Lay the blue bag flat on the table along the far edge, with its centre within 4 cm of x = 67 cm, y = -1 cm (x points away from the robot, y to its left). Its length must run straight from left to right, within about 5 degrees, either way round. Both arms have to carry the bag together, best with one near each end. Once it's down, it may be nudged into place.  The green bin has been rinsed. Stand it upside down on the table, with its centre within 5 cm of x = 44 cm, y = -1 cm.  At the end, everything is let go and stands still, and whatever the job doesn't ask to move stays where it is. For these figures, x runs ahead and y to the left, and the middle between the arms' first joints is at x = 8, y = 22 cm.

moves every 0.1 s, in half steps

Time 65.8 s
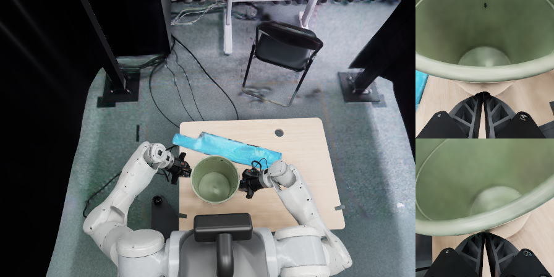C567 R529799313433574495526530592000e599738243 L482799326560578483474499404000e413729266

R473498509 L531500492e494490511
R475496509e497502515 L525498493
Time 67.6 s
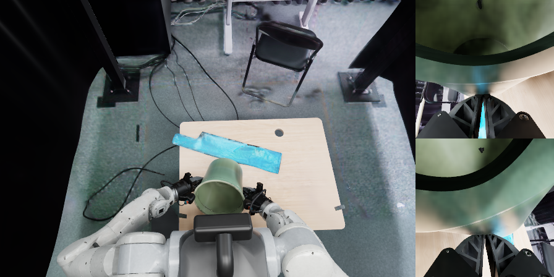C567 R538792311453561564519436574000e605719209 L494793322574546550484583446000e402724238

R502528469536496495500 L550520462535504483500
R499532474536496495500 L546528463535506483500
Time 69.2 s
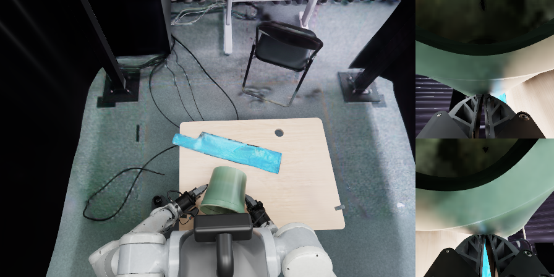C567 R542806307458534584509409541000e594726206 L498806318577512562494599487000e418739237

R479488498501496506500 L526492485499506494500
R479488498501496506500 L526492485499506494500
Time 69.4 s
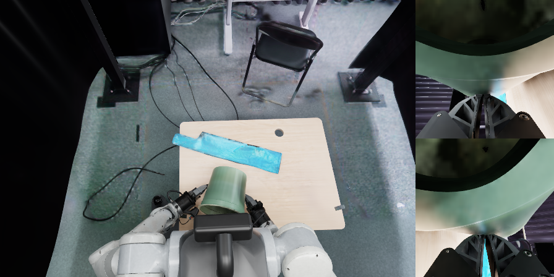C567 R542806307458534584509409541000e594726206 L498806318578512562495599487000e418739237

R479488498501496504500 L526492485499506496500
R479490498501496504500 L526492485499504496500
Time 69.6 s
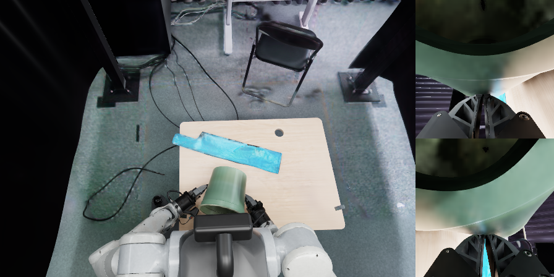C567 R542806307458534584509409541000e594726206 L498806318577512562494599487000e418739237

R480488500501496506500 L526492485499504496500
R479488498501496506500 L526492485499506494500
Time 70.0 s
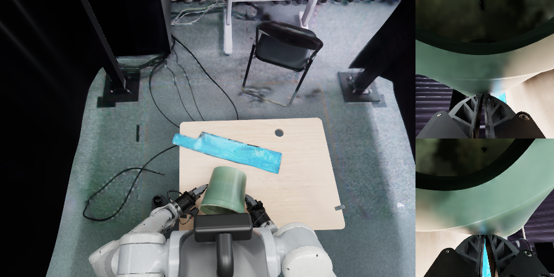C567 R542806307458533584509409540000e594726206 L498806318578512562495599487000e418739237

R479492498501496504500 L526492485499506496500
R479492498501496504500 L526492485499506496500
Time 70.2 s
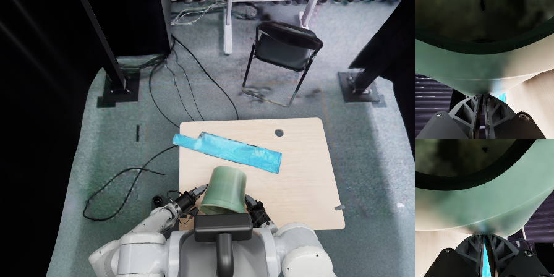C567 R542806307458533584509409541000e594726206 L498806318578512562495599487000e418739237

R493494495501496504500 L510494488499504496500
R507496493501496504500 L495494493499504496500
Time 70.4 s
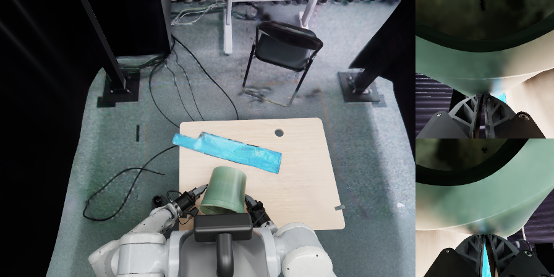C567 R542806307457533584510409540000e595726206 L498806318578512561495599487000e418738237

R534502497498500502514 L471500516496502499514
R560510505494504499506 L443506542494496503506
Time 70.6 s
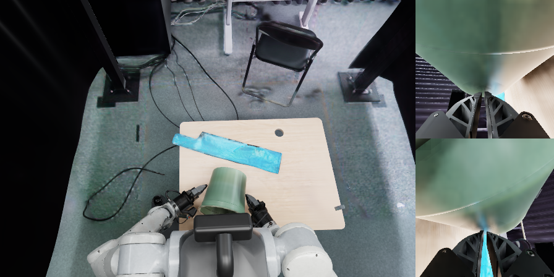C567 R546806307457533584511409541005e596725206 L495806319579513560496599485005e416737238

R556510524484512493506 L442506566485486515505
R540508539475518489500 L459506571472480524500
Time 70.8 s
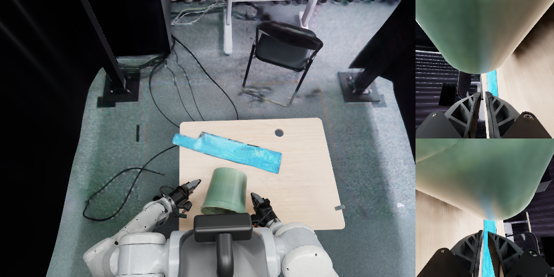C567 R552808310463541583510413548007e597724206 L488809327573525564489596475006e414736239

R536498548477522488510 L468492576472480522511
R543502551477524488508 L464496578472480522509
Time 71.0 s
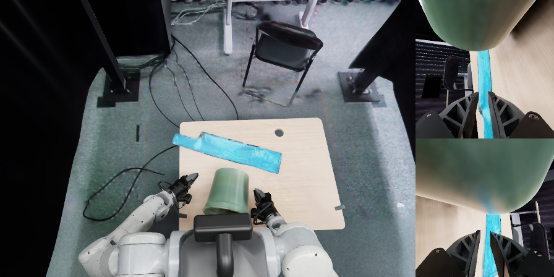C567 R555809313470549582509416553012e597725206 L486809332567536565484593466012e412734239

R541506553478524490512 L460500585472478524513
R542506557478522490509 L460502585474478523509
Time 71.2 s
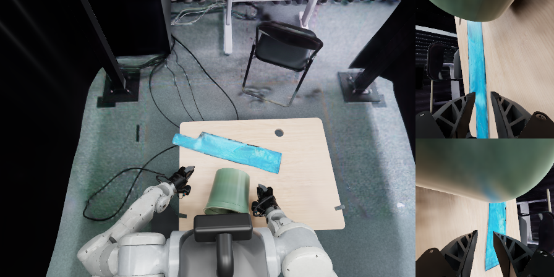C567 R561811319482560578511423562022e596727208 L479811342555553565477584451022e411734243

R542510557478522490510 L462506587474478523509
R543510561480524490506 L464508589472478524505
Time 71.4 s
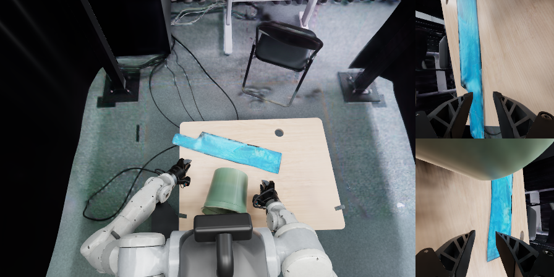C567 R566813323491568573513428568027e595731212 L475814350544565562474575440027e413735248

R541516561480524490500 L462514589472478522500
R539520562480522490500 L458518590474478523500
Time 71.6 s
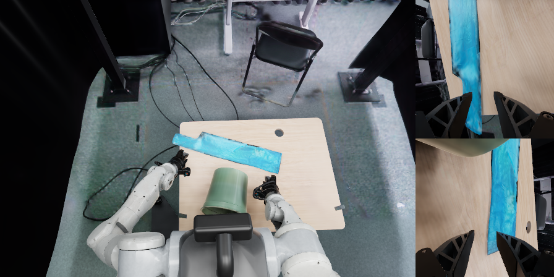C567 R571816328500574567517434573029e593735218 L470816358533575557473566429028e417736256

R536520558482520489500 L461520581476480521500
R534518557484518491500 L470518573477482519500
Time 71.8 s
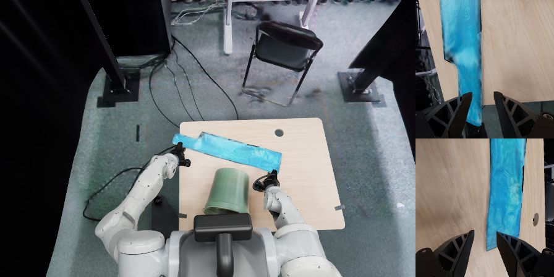C567 R575819333508579560520439577029e592739224 L466819365523583551474556422028e422737264

R523514544487512494500 L475516558483486516500
R519508537491510496500 L483510546488490511500
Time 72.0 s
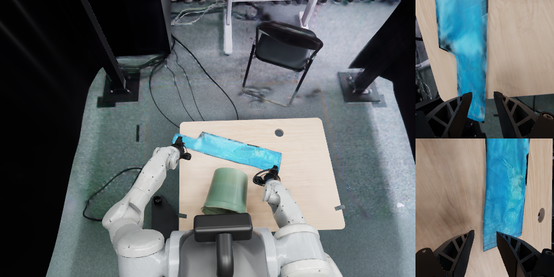C567 R577821336512582556522443579029e591741230 L464821371517587547474550417028e426737271

R513506524495508497500 L485510527491492508500
R507504517498504498500 L492504520495496505500
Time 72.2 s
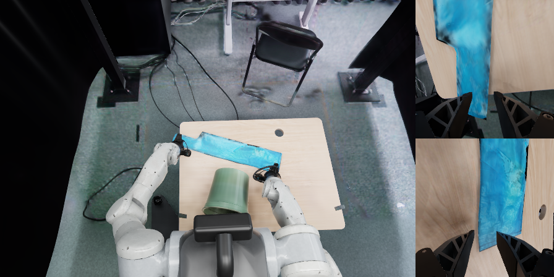C567 R578822338514583554523444579029e590742232 L463822373513588545475547415028e429736274

R502502508 L500502508
hold
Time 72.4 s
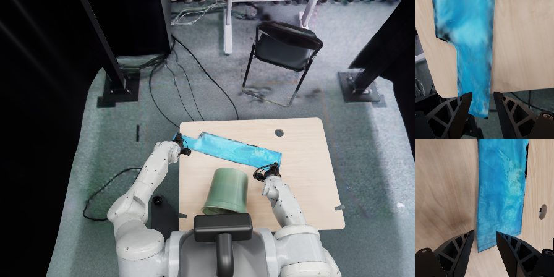C567 R579822339515583554523444579029e590742233 L462822374513589545475546415028e429736275

hold
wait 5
R500504500 L500504500
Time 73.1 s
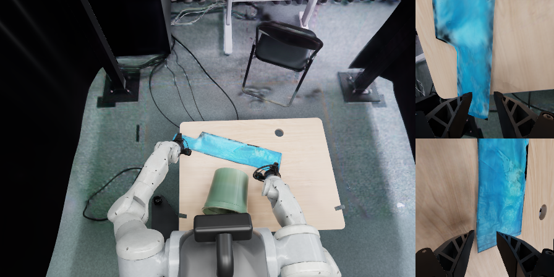C567 R579822339515583554523444580029e590742233 L463822374513589544475546415028e430736275

R500506502 L500508502
R501508504 L503508504
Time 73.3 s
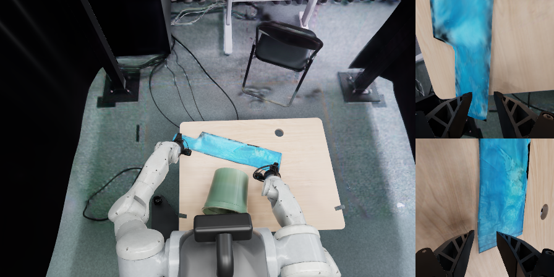C567 R579823339515583554523444580029e590742234 L463823374513589544475546415028e430736276

R501504504 L503502504
R501504504500500498500 L503502504
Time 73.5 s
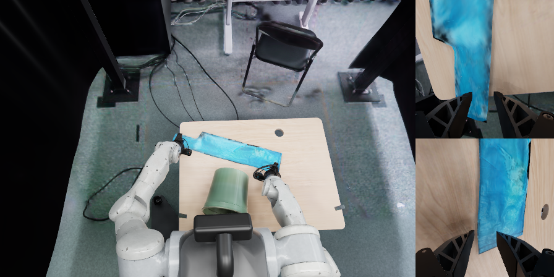C567 R579823339515583554523444580029e590743234 L463823374513589544475546415028e431736276

R501506506 L501506504
R501508506 L503508504
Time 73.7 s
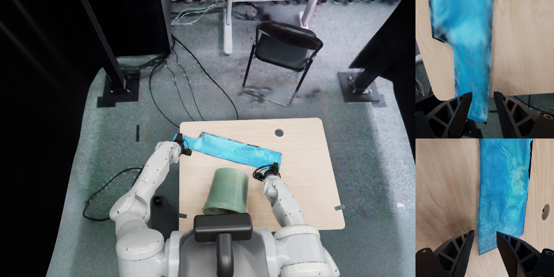C567 R579824340516583553523444580029e589743235 L463824374513589544475546415028e431736276

R501506506 L503506504
R499506506 L503506506
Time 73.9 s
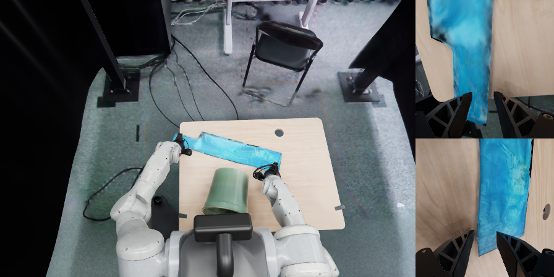C567 R580825340516583553523444580029e589743235 L463825375513589544475546415028e432736277

R499508506 L501506506
R499504504 L501504504
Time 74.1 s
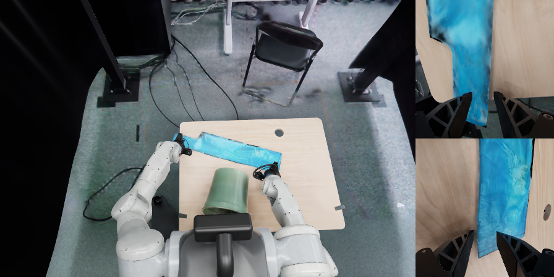C567 R580825341516583553523444580029e589743236 L463825375513589544475546415028e433736277

R499504504 L501504504
R499506504 L503504504
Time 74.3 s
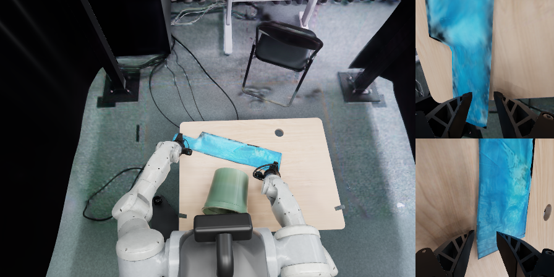C567 R580826341516583554523444580029e589744236 L463826375513589544475546415028e433736278

R499508504 L503506504
R499504504 L503504504
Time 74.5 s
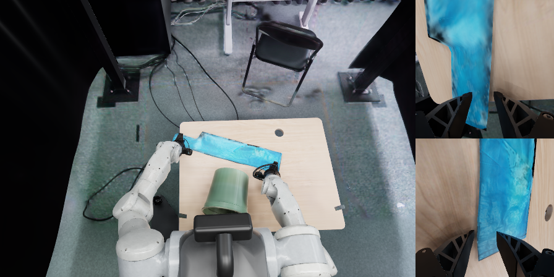C567 R580827341516583553523444580029e588744236 L463826376513589544475546415028e433736278

R499504504 L501504504
R499506506 L501504506
